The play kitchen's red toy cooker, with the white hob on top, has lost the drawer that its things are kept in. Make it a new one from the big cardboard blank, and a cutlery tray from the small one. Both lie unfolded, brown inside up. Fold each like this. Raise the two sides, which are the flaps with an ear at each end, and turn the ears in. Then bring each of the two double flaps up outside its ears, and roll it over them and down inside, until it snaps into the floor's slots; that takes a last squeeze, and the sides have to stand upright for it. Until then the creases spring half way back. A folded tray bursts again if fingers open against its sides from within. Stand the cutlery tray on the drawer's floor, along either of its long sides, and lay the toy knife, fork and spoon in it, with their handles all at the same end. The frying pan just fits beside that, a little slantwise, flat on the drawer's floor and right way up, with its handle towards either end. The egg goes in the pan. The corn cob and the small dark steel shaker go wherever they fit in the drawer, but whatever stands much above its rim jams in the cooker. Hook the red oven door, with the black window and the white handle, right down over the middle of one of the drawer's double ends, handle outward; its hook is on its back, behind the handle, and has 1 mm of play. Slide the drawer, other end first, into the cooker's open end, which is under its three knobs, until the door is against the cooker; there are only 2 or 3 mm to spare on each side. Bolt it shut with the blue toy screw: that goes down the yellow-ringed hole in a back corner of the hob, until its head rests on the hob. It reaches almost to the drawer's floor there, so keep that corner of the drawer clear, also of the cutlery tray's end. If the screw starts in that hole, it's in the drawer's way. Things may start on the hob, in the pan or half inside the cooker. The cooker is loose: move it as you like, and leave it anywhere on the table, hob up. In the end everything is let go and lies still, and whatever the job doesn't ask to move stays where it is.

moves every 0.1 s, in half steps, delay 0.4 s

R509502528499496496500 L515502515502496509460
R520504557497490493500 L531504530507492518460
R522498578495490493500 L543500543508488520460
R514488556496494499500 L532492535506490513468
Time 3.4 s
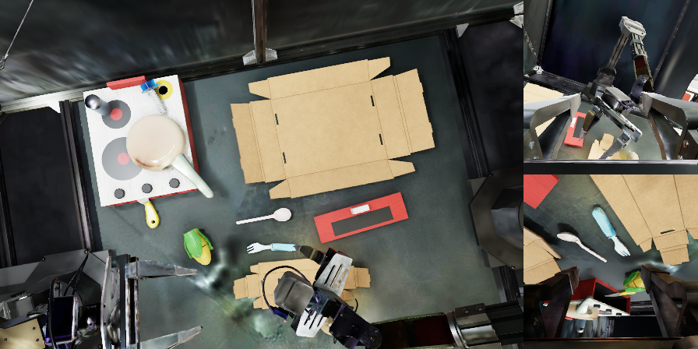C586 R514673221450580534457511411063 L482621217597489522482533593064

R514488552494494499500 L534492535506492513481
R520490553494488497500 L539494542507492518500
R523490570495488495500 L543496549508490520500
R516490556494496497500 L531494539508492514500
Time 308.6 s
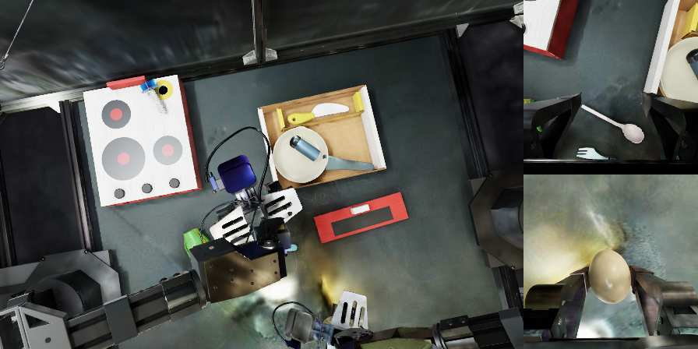C586 R540688186498599484476484404037 L496670253481591538411500455063

hold
hold
R499470504 L481504480
R499440506 L461508460
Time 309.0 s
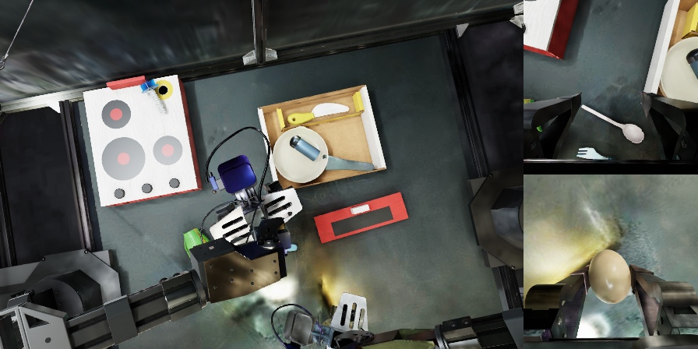C586 R539686186497598483476483404037 L496670253481591538411500455063

R497420506 L451504446
R497442506 L467498459
R492464533502506500490 L465500459
R487478559502510498490 L456504453
R481476576502514498490 L449506445
R479488586502512498490 L448508443
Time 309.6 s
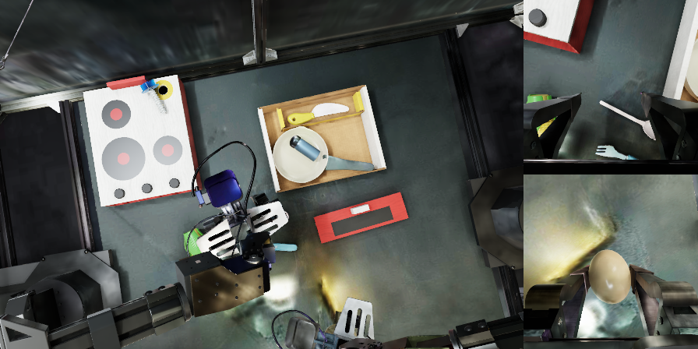C586 R539676186496598482477482404037 L489672247479590537410498456063

R482496584500510500490 L448510443
R484506584500510498490 L446512443
R493510560501508496490 L463508460
R493510560502506498490 L475526473
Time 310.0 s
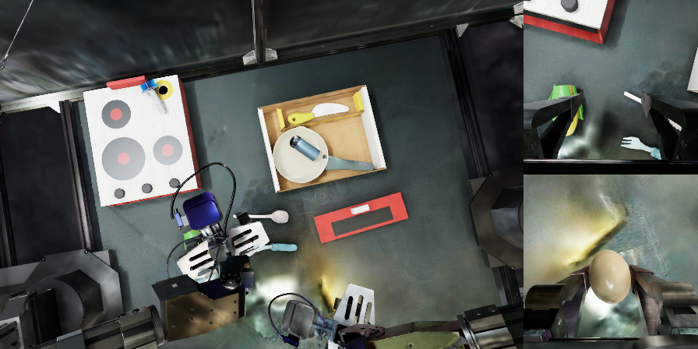C586 R536670195495598483471482406037 L481673238480590538410498456063

R494510564500506498490 L478546477
R489510579501510496490 L474560475
R492510562501508496490 L481546480
R495510560501508496490 L490534490
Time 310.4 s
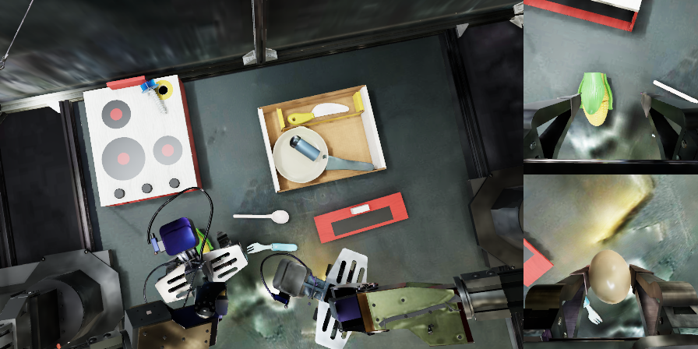C586 R532669208493598484465482408037 L473675230481590538410499456063

R490510561500506498490 L496530497
R485510577500510498490 L496532499
R487508559500508498490 L496524499
R487510559501508496490 L496518499
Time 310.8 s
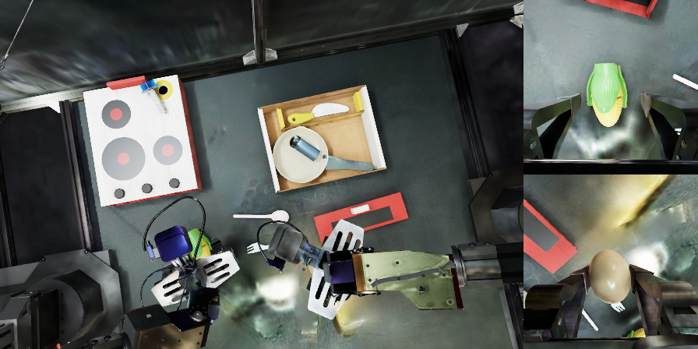C586 R530669220493598484460483410037 L470683227481591538410500456063

R486514562501506496490 L494518499
R483518576501508496490 L496518499
R488518561499508496490 L496514499
R489518559499508496490 L494512499
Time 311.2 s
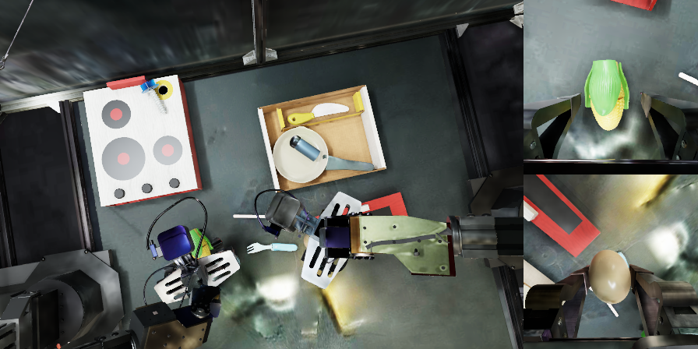C586 R527669231491598485455482412037 L470687226482591538410500456063

R484516562499508496490 L496512499
R482516574499510496490 L494514499
R489516559501508496490 L494512499
R489518557500506498490 L494508499500498500495
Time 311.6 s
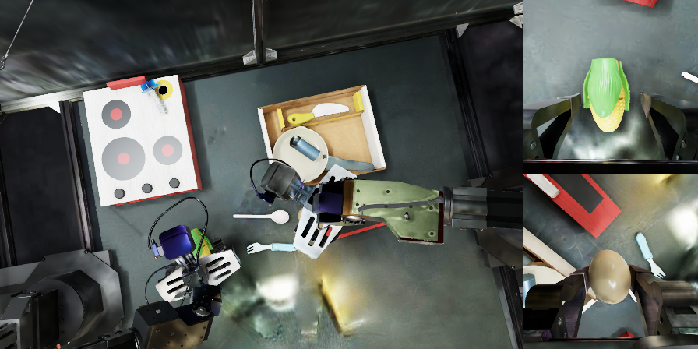C586 R525668242490598485451482415037 L470688226482591538410500456063

R484518560498506498490 L496506499500496500495
R481522576499508496490 L496504499
R488520561499508496490 L496504499
R494546542499506496490 L496502497500500500460
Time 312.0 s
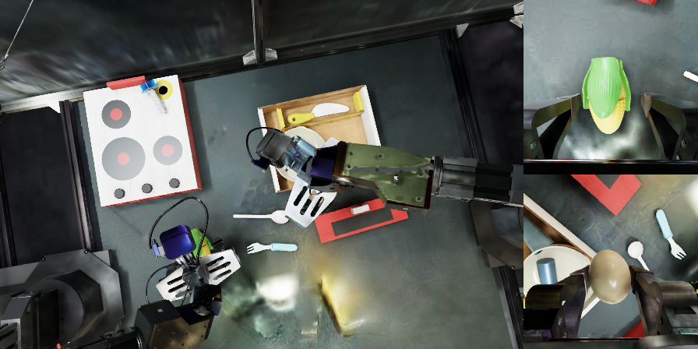C586 R522669254489598486446482418037 L470689226482591538410500456062

R495572526 L498502500500500500460
R494584521498502498490 L500502500500500500460
R501578515 L500500500500500500460
R505570507 L498502500500500500460
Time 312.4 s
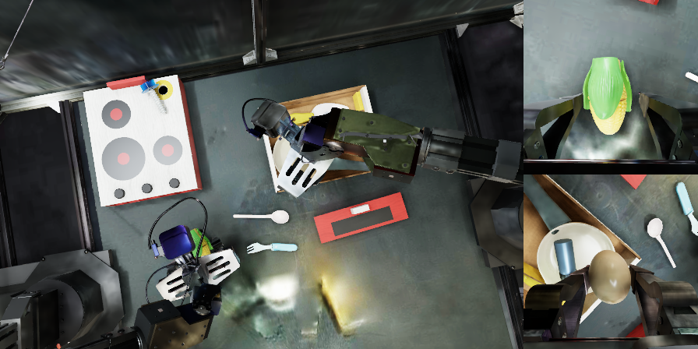C586 R520670265489598486442482421037 L469690226481591538410500455054

R508560500
R509554496
R509544496 L500494500
R509538496 L500486500
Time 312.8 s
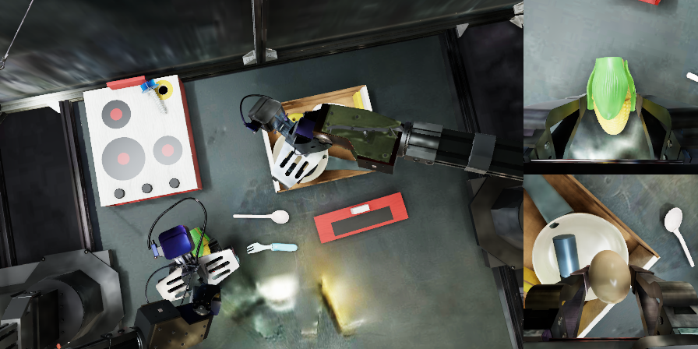C586 R518679268488598486441482421037 L469690226481591538411500455048

R511532496499498496514 L502474498
R511526496499498496507 L502464498
R511524496499498494505 L506470499
R509520496 L510480500
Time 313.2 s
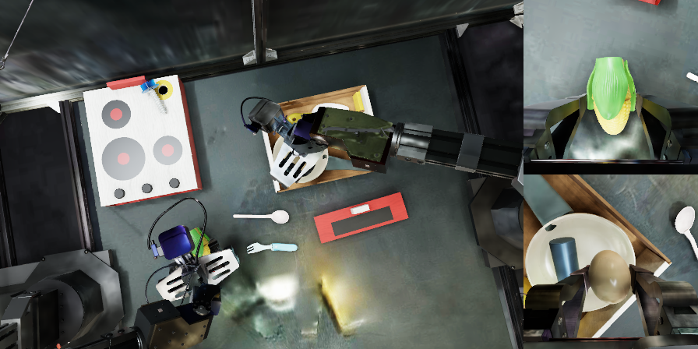C586 R517685269488598486441482422037 L469690226481591538411500455048

R509508496 L514486501
R509496496 L514486501
R505466497 L514488501
R500438498 L516488501
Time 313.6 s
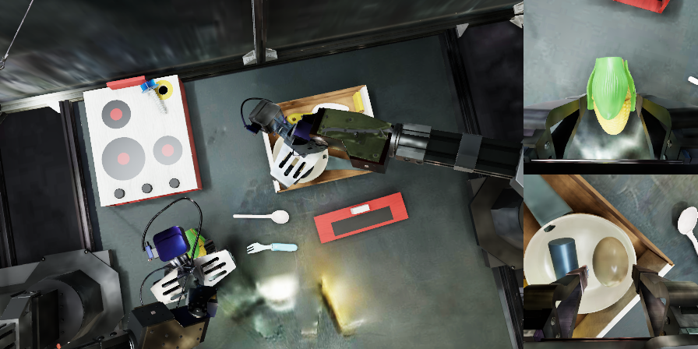C586 R518686269488598487441482421044 L467687226479590538411499454048

R499422482504494503500 L510492500
R503420462506488503500 L506496499
R502436456504486503500 L504496501
R506460438506482501500 L502498500
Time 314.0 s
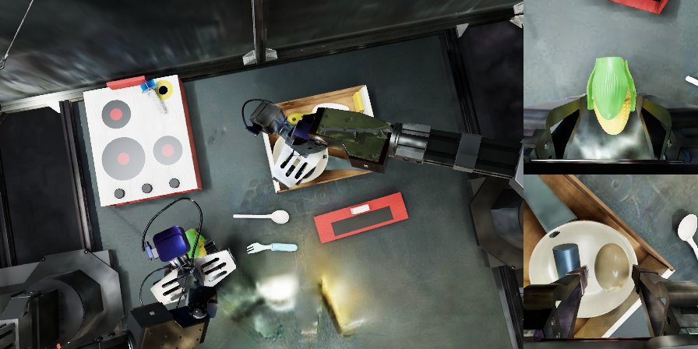C586 R519684268491599485441483421044 L468686226480590538411499455048

R512482429508478502500
R516492419508474500500
R519500414506474499488
R518502416506474499488
